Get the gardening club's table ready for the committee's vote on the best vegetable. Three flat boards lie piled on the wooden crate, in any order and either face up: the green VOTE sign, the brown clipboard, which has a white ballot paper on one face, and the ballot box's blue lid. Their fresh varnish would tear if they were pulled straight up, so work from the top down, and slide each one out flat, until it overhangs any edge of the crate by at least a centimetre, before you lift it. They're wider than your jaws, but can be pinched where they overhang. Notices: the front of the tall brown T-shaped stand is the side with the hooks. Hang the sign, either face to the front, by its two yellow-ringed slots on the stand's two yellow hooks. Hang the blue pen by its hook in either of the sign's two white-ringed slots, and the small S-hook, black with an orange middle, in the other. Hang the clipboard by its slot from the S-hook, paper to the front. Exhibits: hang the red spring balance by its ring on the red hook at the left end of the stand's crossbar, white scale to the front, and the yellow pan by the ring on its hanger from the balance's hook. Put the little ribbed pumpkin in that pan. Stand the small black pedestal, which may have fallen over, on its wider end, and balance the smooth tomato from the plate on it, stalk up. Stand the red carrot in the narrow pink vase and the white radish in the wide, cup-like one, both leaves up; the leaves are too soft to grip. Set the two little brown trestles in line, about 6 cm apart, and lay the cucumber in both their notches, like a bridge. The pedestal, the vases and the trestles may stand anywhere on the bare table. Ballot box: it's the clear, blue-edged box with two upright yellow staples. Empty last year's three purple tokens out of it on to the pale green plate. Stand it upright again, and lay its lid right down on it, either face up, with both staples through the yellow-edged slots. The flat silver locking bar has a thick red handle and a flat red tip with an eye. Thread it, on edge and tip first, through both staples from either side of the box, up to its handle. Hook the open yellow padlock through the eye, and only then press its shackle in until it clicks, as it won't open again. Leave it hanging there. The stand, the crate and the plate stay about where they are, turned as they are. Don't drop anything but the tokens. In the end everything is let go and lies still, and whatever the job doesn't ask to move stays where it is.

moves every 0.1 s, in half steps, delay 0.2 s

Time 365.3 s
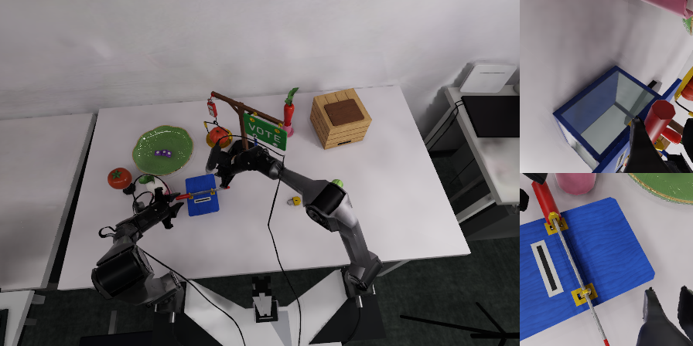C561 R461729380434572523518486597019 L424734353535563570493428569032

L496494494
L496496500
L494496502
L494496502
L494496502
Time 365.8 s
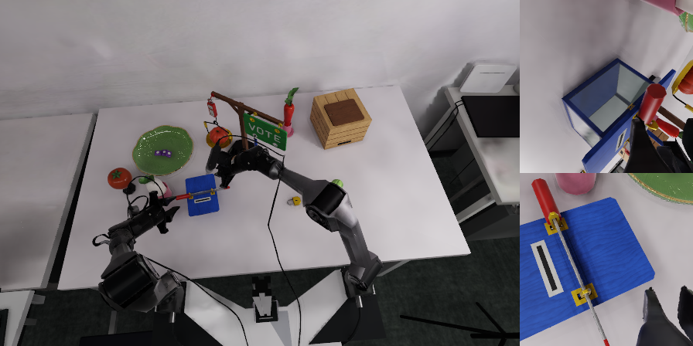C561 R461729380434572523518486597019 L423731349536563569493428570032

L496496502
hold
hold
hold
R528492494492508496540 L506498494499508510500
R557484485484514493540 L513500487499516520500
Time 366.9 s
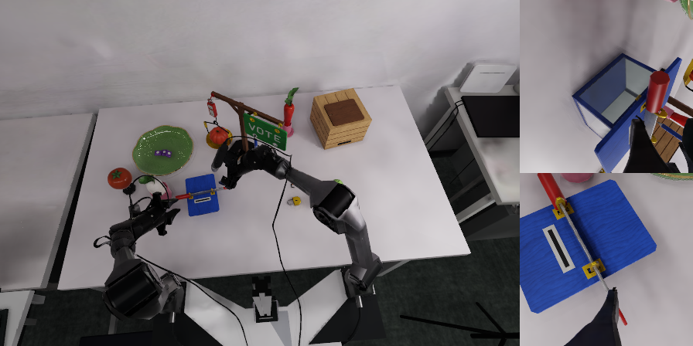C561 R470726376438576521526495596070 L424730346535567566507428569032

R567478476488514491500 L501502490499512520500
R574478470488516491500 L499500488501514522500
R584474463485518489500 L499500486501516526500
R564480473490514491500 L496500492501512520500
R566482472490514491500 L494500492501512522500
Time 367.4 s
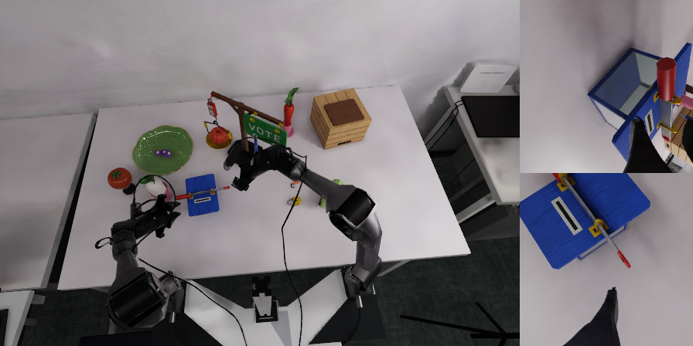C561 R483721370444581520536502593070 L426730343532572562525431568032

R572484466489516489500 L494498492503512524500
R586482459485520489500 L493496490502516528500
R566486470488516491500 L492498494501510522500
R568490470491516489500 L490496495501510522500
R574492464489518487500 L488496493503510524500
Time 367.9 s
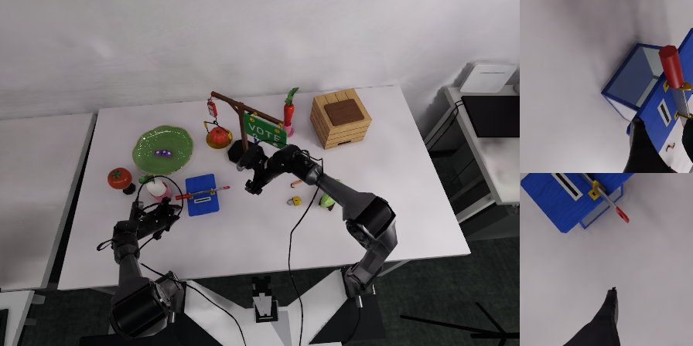C561 R496716362450585518546508589070 L426730340529576558542435564032

R587492457487522487500 L488494491504514528500
R568494468491518489500 L490494495505510522500
R568498468489520489500 L488492497505510524500
R576504464487524487500 L484490497505512526500
R584506461485526485500 L482488495504512528500
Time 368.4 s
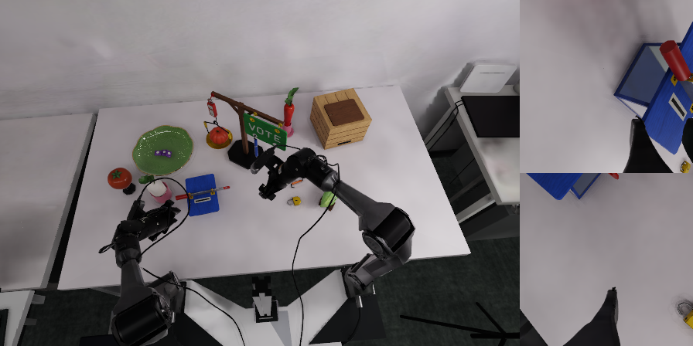C561 R508714355457588518556511582070 L425729337522579557556442559032

R588512463485532483500 L478484495506514534500
R590520467485538481500 L474480493508518540500
R583534481483542479500 L470476494511518547500
R574542494483544479500 L468472494511518547500
R562556509483544479500 L466466496513516547500
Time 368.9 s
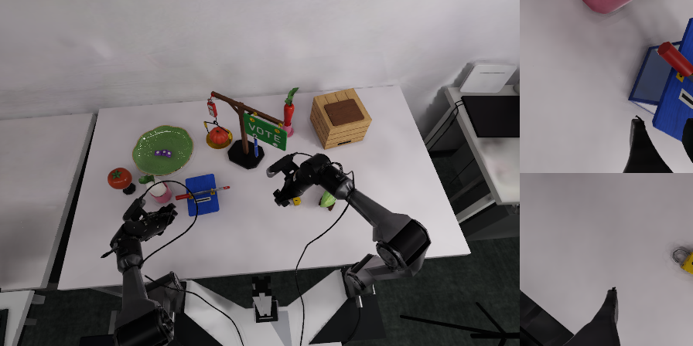C561 R520715348466593516570514570070 L423727335514582556571453552032

R551566519481544477500 L466462498513516547500
R534578532483538477500 L468460500516514543500
R522582541487534479500 L470460504514512539500
R513578547491530483500 L474462505514510535500
R509572549495524488500 L478462507514508531500
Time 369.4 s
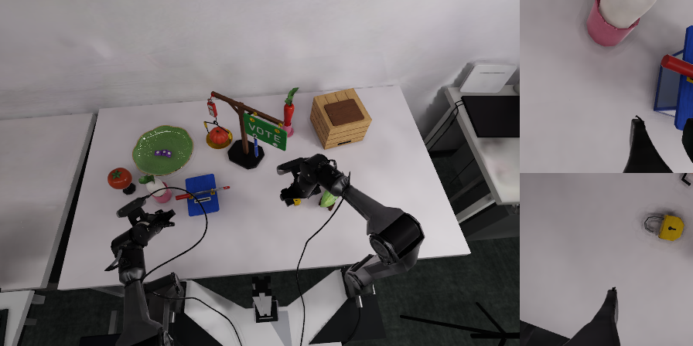C561 R530726349484598511590509543070 L417722332495579561590477538032

R505564548497520490500 L480464507515508527500
R504556542498516492500 L481464509515506523500
R504546536498512492500 L485468509513506521500
R506538530500510492500 L489472509511506517500
R507524520500506494500 L491478510509504513500
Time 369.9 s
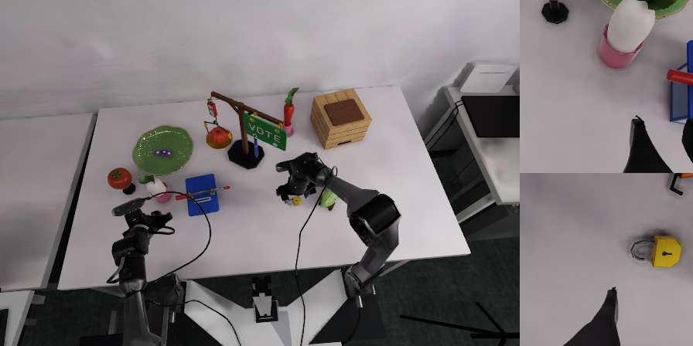C561 R530740356493599508596504529070 L413716331484573566595492532032

R509512515 L491474510511504513500
R510504509 L491470510511504515500
R510502507 L489468509513504517500
R510502507 L489468509511504515500
R510502507 L491470510511504515500
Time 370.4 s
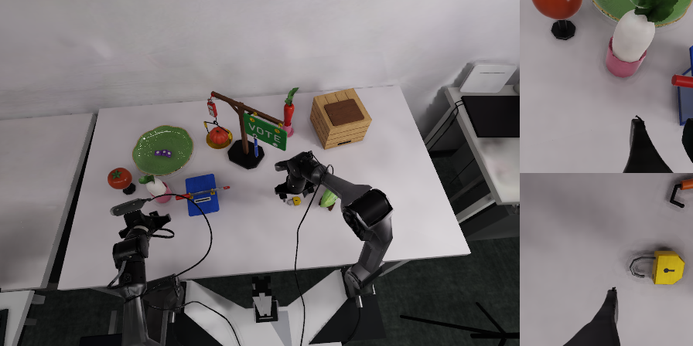C561 R530744358495600508596503526070 L411713330479570569596500529032

R508502504 L491470510511506515500
R504502502 L491474510511504513500
L495478510510504509500
L499482512508504506500
L499484512508502504500
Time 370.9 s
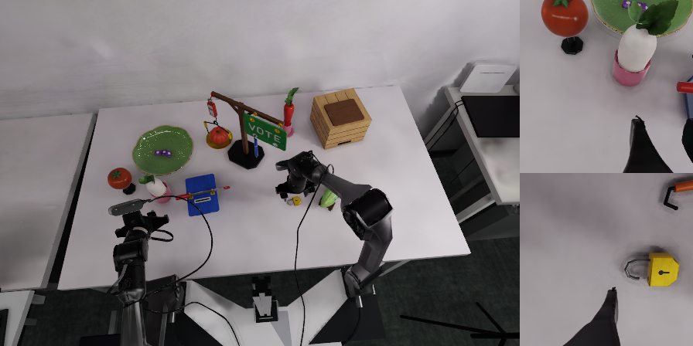C561 R531744359496600508597502526070 L410710330476566571596506527032

L499486510508502504500
L499486510508502502500
L502488508506502500500
L502494506
L502496504
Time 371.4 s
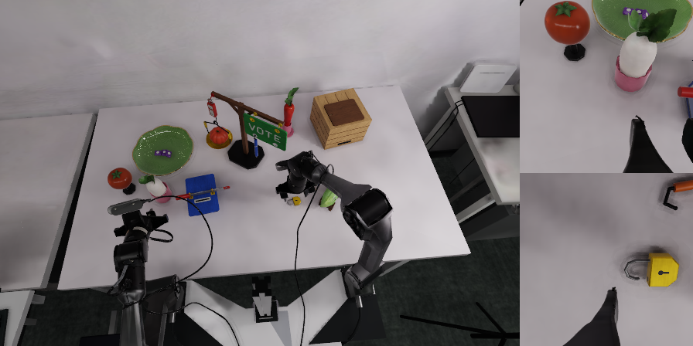C561 R531744359496600508597502526070 L409709330474564573596508526032

hold
hold
hold
hold
R500522500
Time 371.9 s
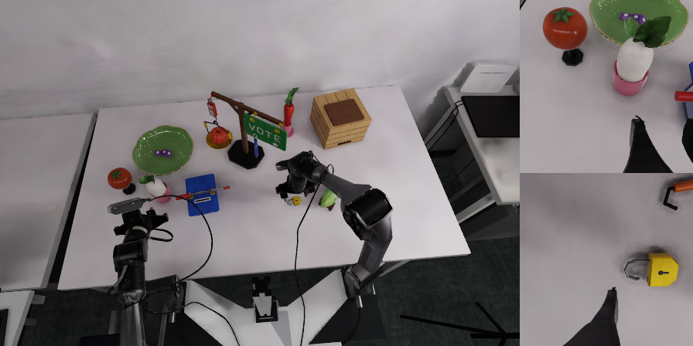C561 R531744359496600508597502526070 L409708331475562574596508526032

R500540500
R500546500
R502544496
R502538494
R504534494
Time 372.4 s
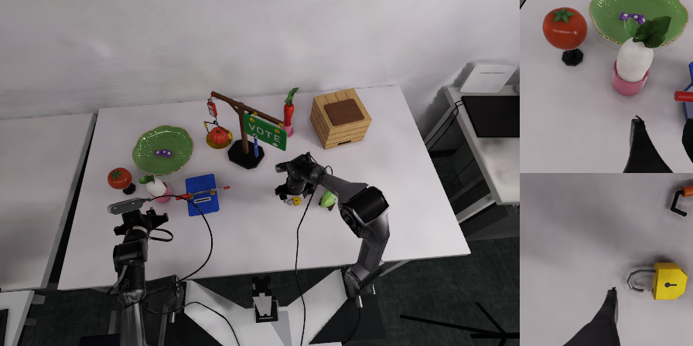C561 R530749359496600509597502526070 L409708331475562574596508526032

R504528494
R502522494
R504520494
R504520494
R504522494
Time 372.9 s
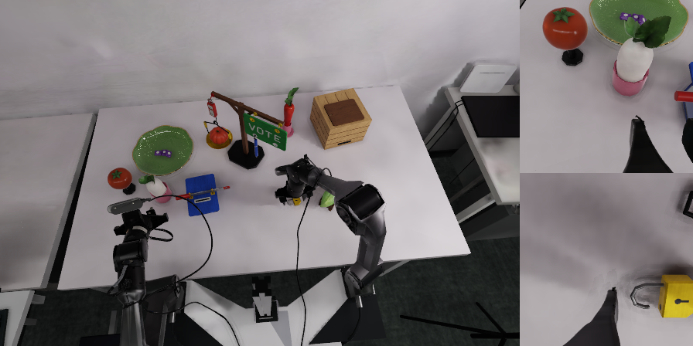C561 R530754360496600509597502526070 L409708331475563574596508526032

R504520494
R504514492
R504508492
R504506492498500500495
R504504492498500500495
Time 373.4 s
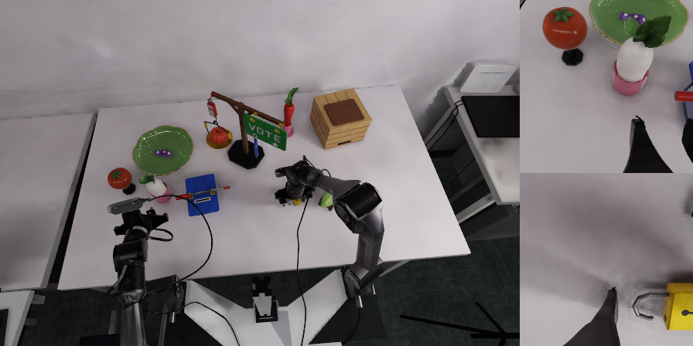C561 R530757360496600509597502526070 L409708331475563574596508526032

R504504492498500498495
R502502494498500500495
R502500496498500500495
R502500498500500500495
R500500498500500500495
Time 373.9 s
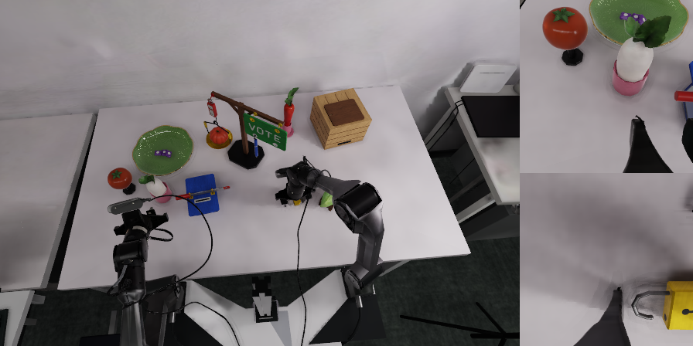C561 R531758359496600508597502526062 L409708331475563574596508526032

R500500500500500500495
R500500500500500500495
R500500500500500500495
R500500500500500500495
R500500500500500500495
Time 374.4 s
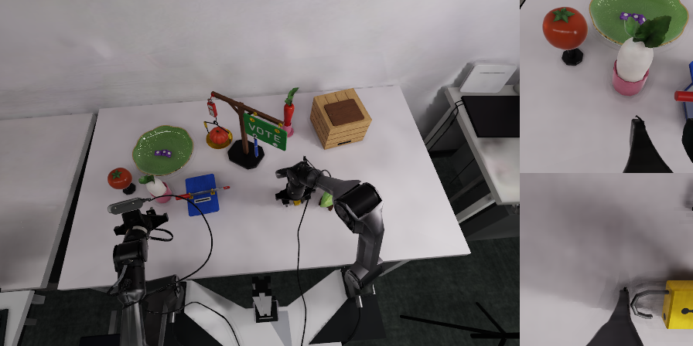C561 R531758359496600508597502525054 L409708331475563574596508526032

hold
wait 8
R500484500
R500466500
R498442496
R496420496502504502500
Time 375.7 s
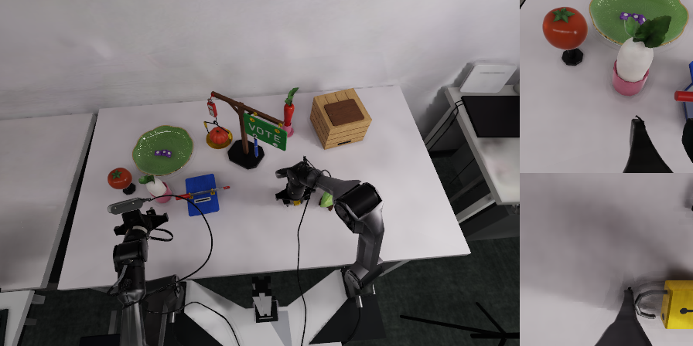C561 R531757359496600508597502525049 L409708331475563574596508526032

R497400480500514506500
R498390462499526510500
R497390444497536514500
R494394436495542518500
R487406439495544520500
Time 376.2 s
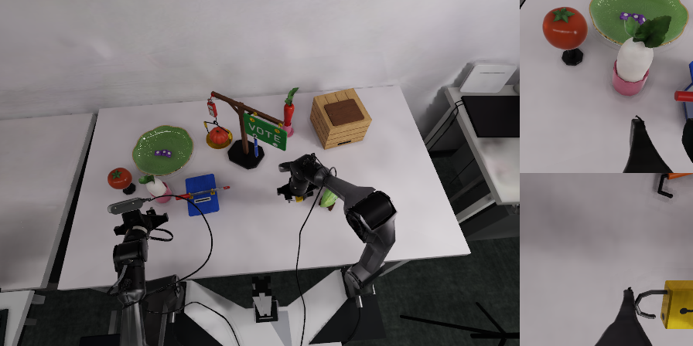C561 R532742355495599509598504517048 L409708331475563574596508526032

R483418445495544522500
R474428459497544524500
R470434468497542524500
R463440476495542526500
R459442482495542526500
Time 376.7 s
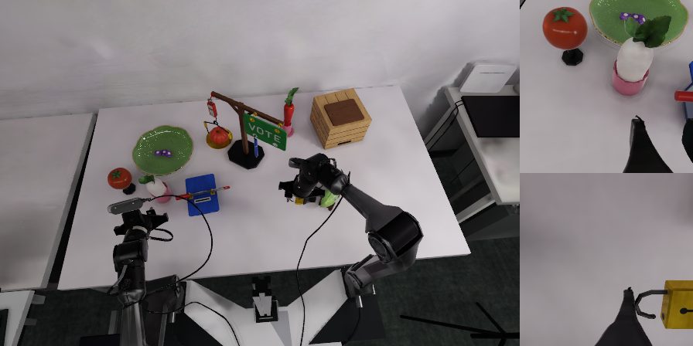C561 R528725345484598511598518487048 L409708331475563574596508526032

R451444487491542526500
R448448493489542525500
R444454499485540523500
R440460501483540523500
R436470506477540519500
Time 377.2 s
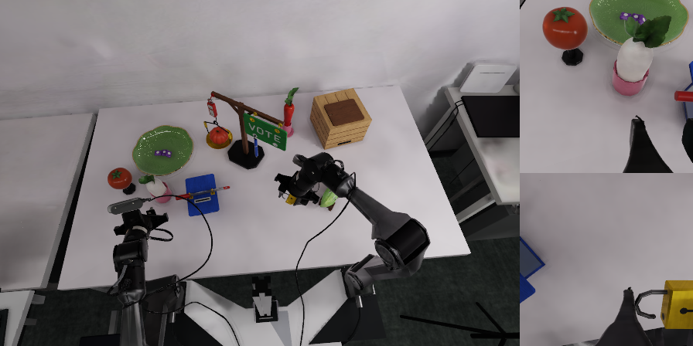C561 R520717342474596513587529460048 L409708331475563574596508526032

R431480512473540517500
R427490518471538514500
R423496522469538514500
R418508526469536512500
R416514529467534510500
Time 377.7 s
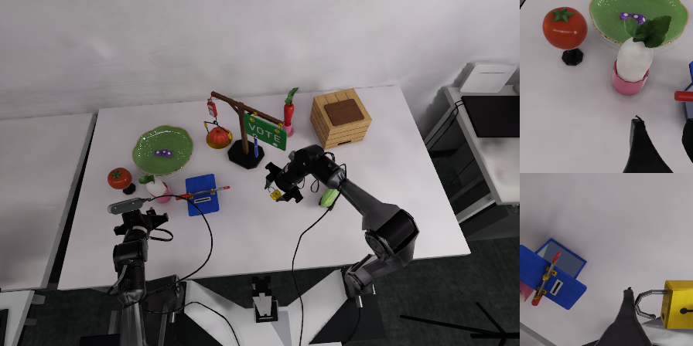C561 R506712345465593507566530431048 L409708331475563574596508526032

R439510521478524507500
R441514523480522507500
R438520527480522507500
R436522529482522507500
R434528532482524507500
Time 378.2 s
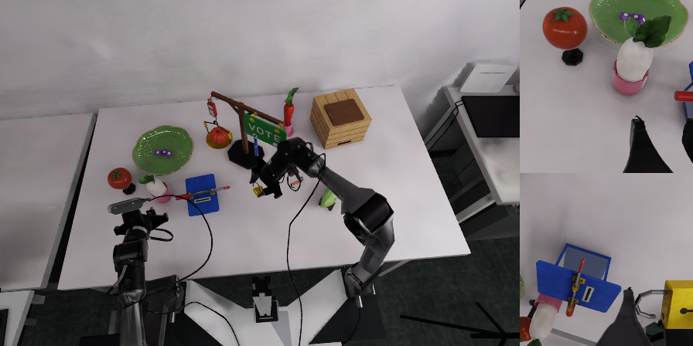C561 R494715351462593499550520416048 L409708331475563574596508526032

R432530538483524509500
R430532540485526509500
R448520527490518507500
R455518522492514508500
R457516520494512508500
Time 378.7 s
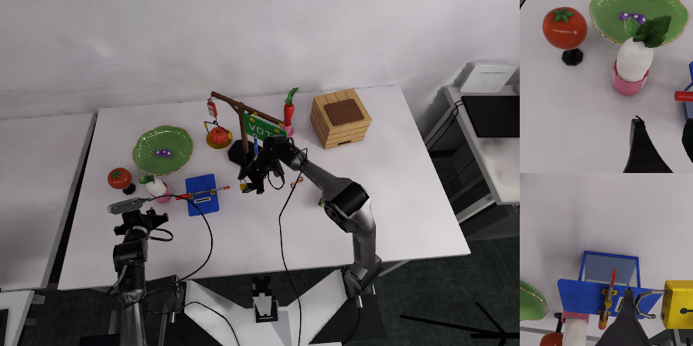C561 R480724359459591494533509406048 L409708331475563574596508526032

R457518520494512506500
R461516516494510506500
R473506509496508506500
R478504503498504504500
R478504499
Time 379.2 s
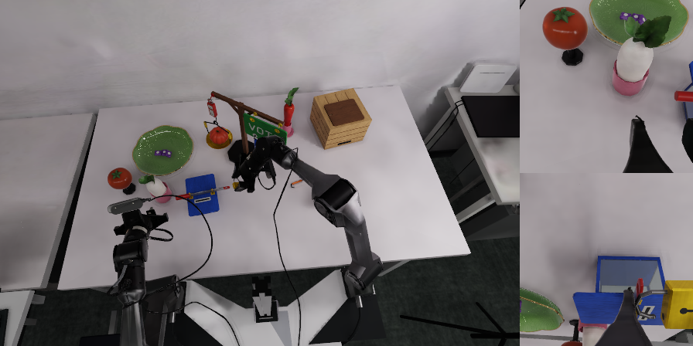C561 R474729363457590493525505403048 L409708331475563574596508526032

R478506499
R478508499
R480506499
R480506499
R480504497
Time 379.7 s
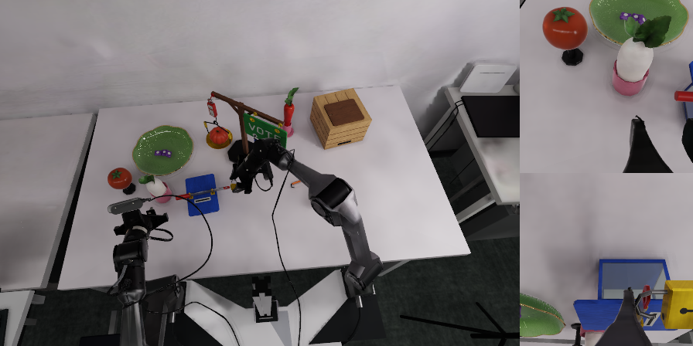C561 R472732363457590493524504403048 L409708331475563574596508526032

R484500497
R486496497
R488494497
R490492497
R490492497
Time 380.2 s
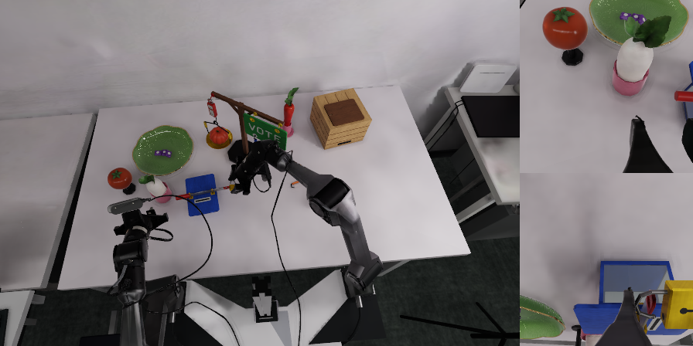C561 R471734363457590493524504403048 L409708331475563574596508526032

R490492497
R490494497
R494494500
R496496500
hold
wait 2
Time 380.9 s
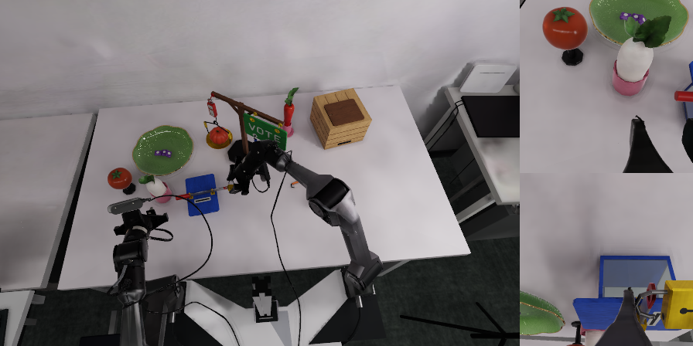C561 R469733363456589493524505403048 L409708331475563574596508526032

R496506500500502502500
R492512500
R494514498
R498512496
R498518496
R496520496
R496520496
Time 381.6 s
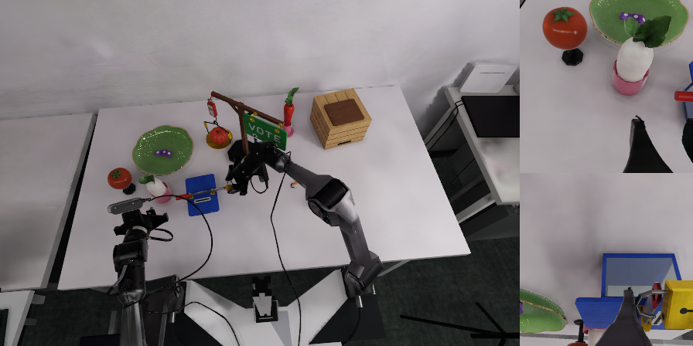C561 R468734363454589494523505403048 L409708331475563574596508526032

R496520494
R494520494
R494522496
R498518496
R502514496
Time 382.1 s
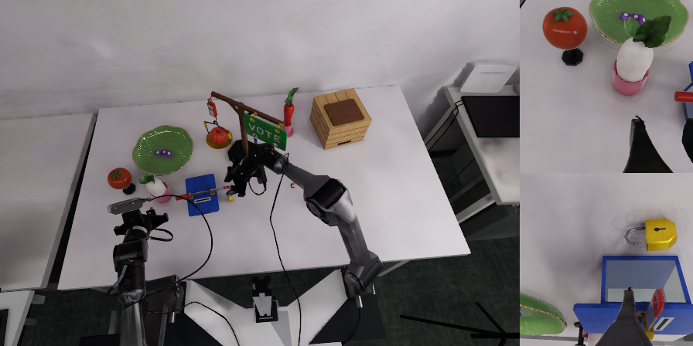C561 R466736363454589494522505403048 L409708331475563574596508526032

R504508496
R504508496
R504506494
R505506490
R505504490
R505500490
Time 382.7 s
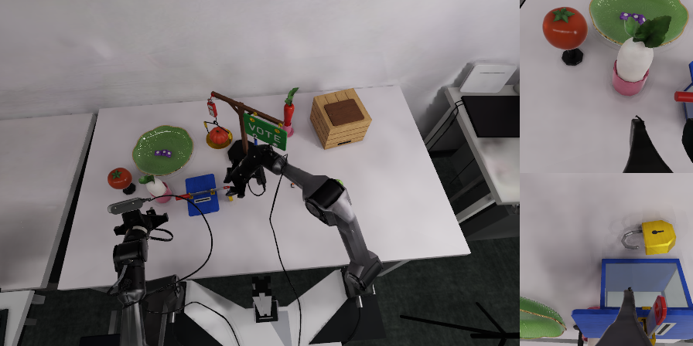C561 R466738363455589494522505403048 L409708331475563574596508526032

R502496494
R502492498
R500488500
R500488500
R500490500
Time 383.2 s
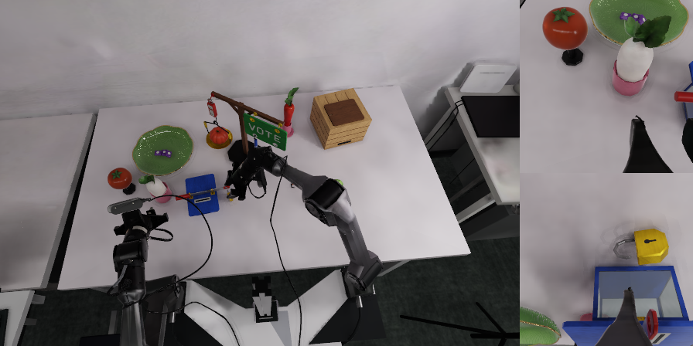C561 R466740361456589493523503403048 L409708331475563574596508526032

R500494500
hold
hold
hold
R514480503502500500500
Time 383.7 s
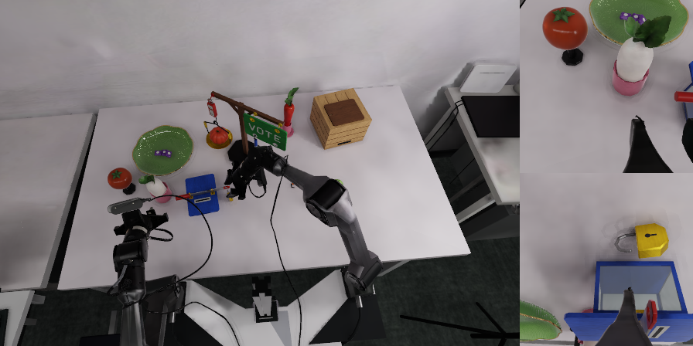C561 R466738361455589494523505403048 L409708331475563574596508526032

R528460506
R525450491514490505495
R517452481524480507495
R508470472532474510495
R498480472535472512495
R489488473539472512495
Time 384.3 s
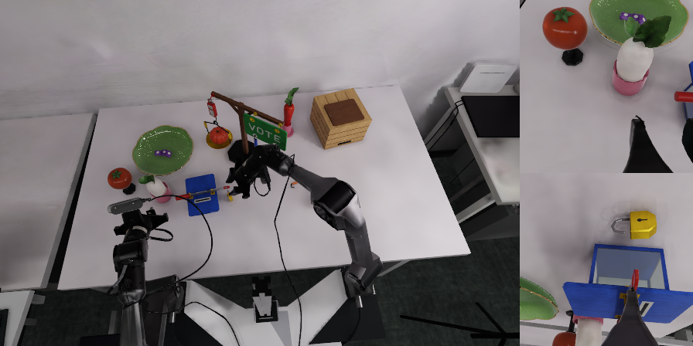C561 R469731360453588497527511404044 L409708331475563574596508526032

R489490475540472510500
R491492479542474508500
R493494482542474508500
R493498484544476506500
R495500486544476506500
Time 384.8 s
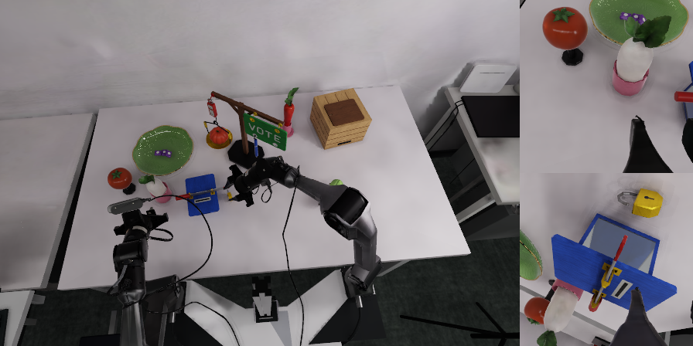C561 R470729352445583510545539420038 L409708331475563574596508526032

R497504490546476505500
R496504492546478503500
R498506496546478501500
R498508498546480499500
R500510500548480497500
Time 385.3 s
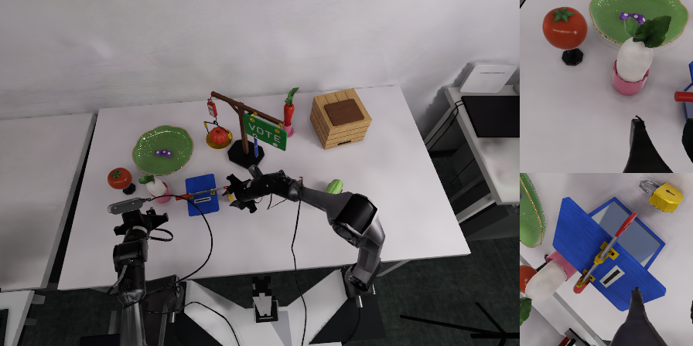C561 R470731348440576523556561444038 L409708331475563574596508526032

R500512502548480495500
R502512506548482493500
R502512508549482491500
R503516510549484489500
R503516510549484489500
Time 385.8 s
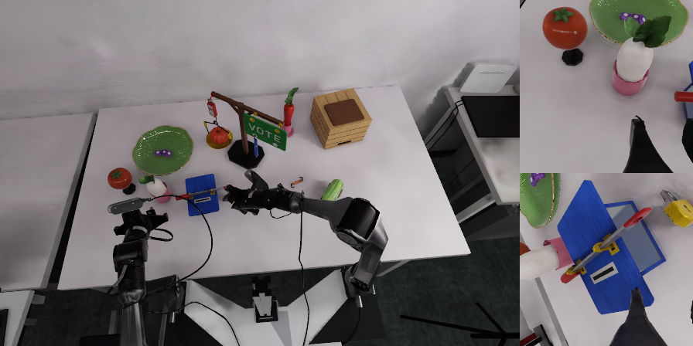C561 R471735348438570535563572471038 L409708331475563574596508526032

R503518512549484487500
R503520514549482485500
R503524514547482481500
R503528514547484479500
R503530514547486477500
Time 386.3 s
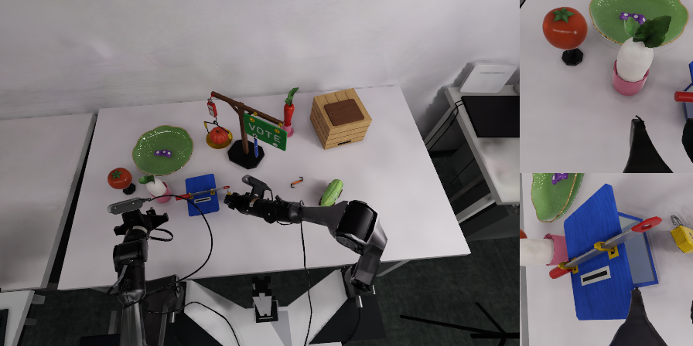C561 R472739350438560550571570504038 L409708331475563574596508526032

R505532516545488476500
R505532516545488474500
R505530514543488474500
R503530514544488472500
R503530514544490472500
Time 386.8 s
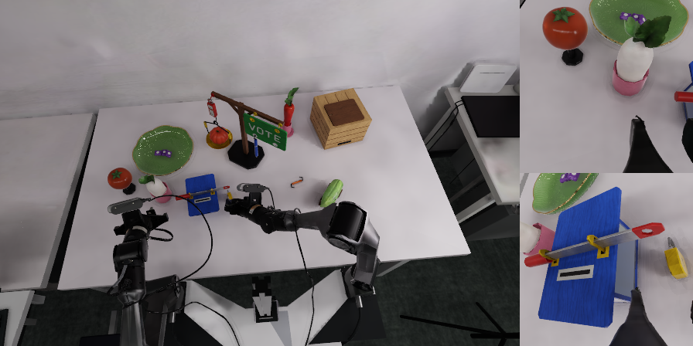C561 R474744353440552561578554531038 L409708331475563574596508526032

R503530514544490472500
R505530514544490472500
R503524510529494480500
R502522508527494481500
R502522506527496479500
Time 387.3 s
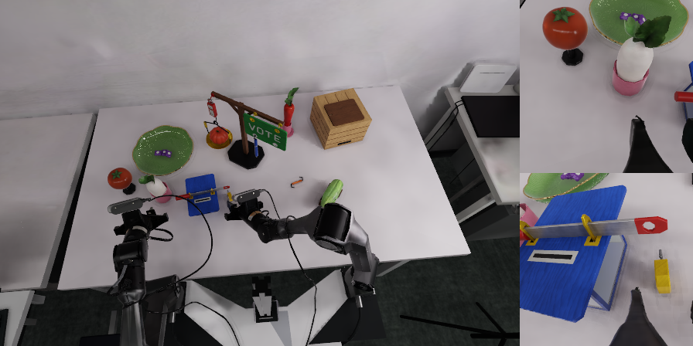C561 R475748356443543570582528550038 L409708331475563574596508526032

R502522506527496479500
R502522508527496479500
R502522508529494480500
R500520508527494479500
R498514506519496487500
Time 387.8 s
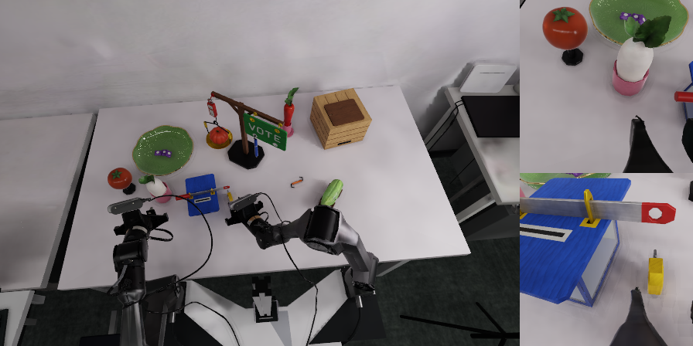C561 R476751357446538575583508556038 L409708331475563574596508526032

R498508504510498493500
R498504504506500496500
R498504502
R496504502
R496506502
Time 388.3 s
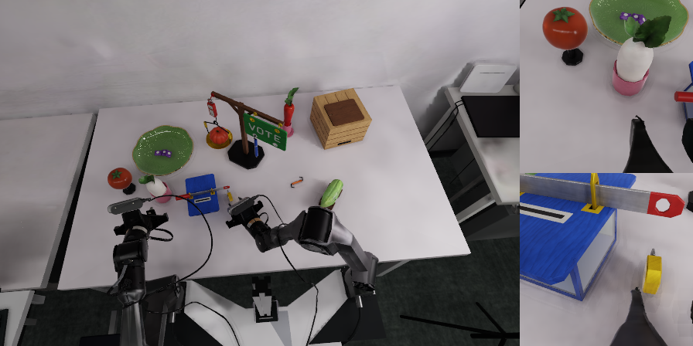C561 R476752358446534577581497558038 L409708331475563574596508526032

R496504502
hold
hold
hold
hold
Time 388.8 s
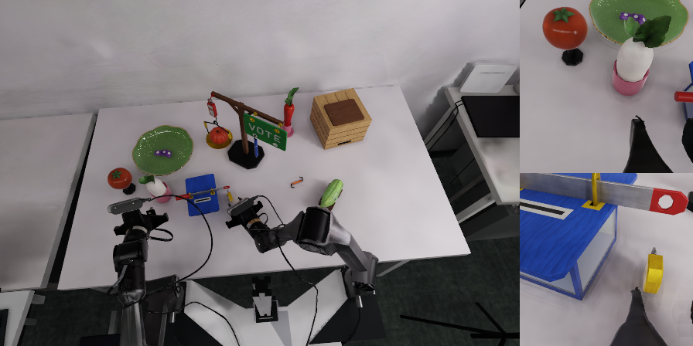C561 R476753358447534578582496558038 L409708331475563574596508526032

hold
R491508516
R485512525
R482516531
R484516529
R487516523
R489514517
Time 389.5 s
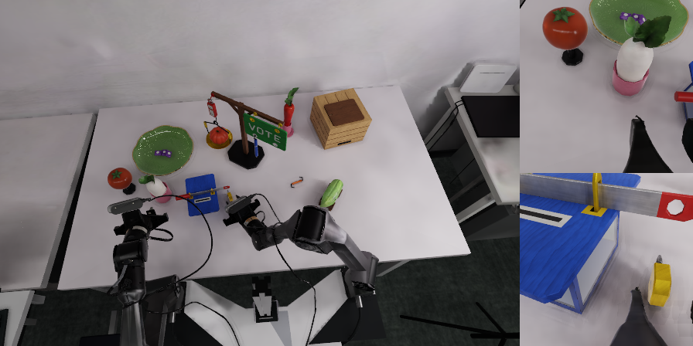C561 R473754361447533578582496557038 L409708331475563574596508526032

R491512516
R491512516
R491512516
R491512516
R495510510
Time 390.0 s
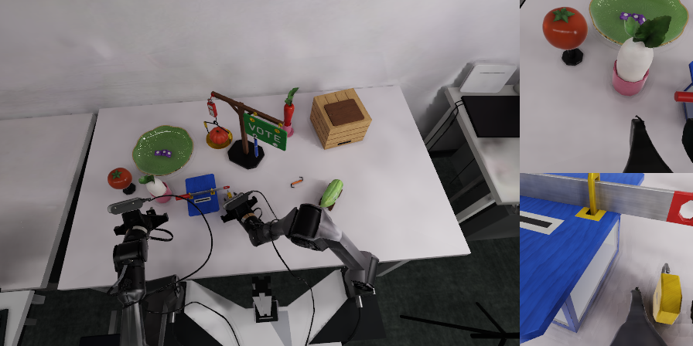C561 R471756365447533578582496557038 L409708331475563574596508526032

R498506506
R500504502498496500462
R500504502498496500462
R500504502498498500477
R502506500496500500489
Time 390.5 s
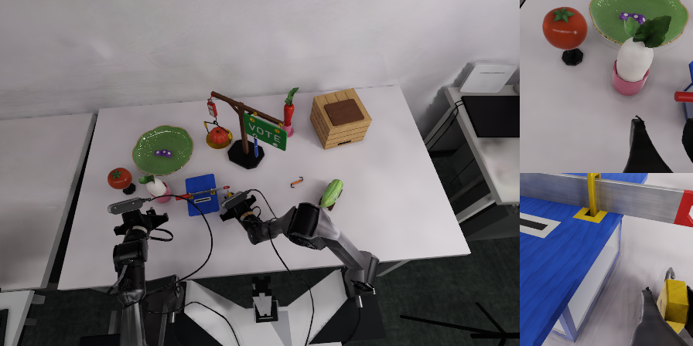C561 R470757366446532578581496558018 L409708331475563574596508526032

R502504500496500500489
R502504500496500500489
R502506500
R502506500
R502504498
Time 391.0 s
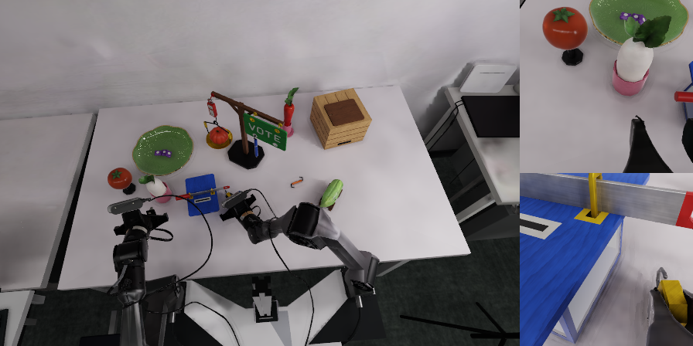C561 R469757367446533578581496558013 L409708331475563574596508526032

R502504498
R502504498
R502504498
R502504498
R502504498
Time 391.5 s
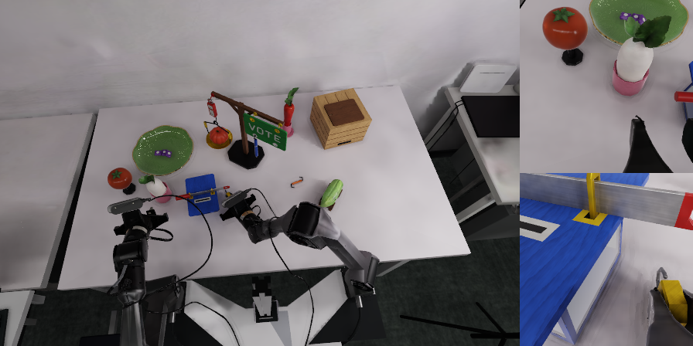C561 R469757367446533577581497558013 L409708331475563574596508526032

R502504498
R502504498
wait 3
R512496501 L511498515492514506468
R520488503 L522496531483528509468
R540482508 L532494542477538513482
R553474515502500502490 L540496542477544513500
R547460515501510512490 L544500540477546511500
R535448514499518524490 L544502538477546511500
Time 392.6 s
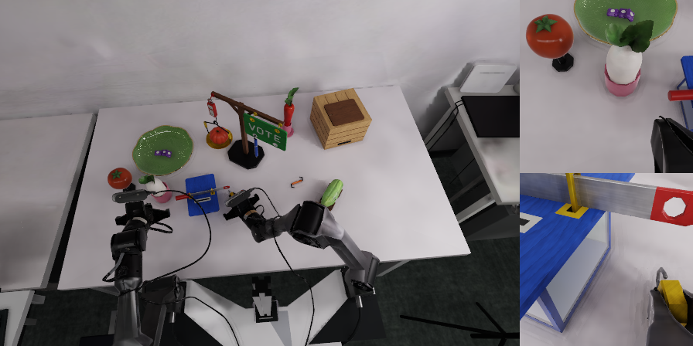C561 R474757367446536576581497558013 L412707336481568571598514512000

R513438511496524532490 L548502539477546511500
R501430512496530538490 L548504539479548511500
R495430510496532540490 L550506537479548509500
R492432506496532542490 L552508535481548509500
R490430503498532542490 L556508533481550509500
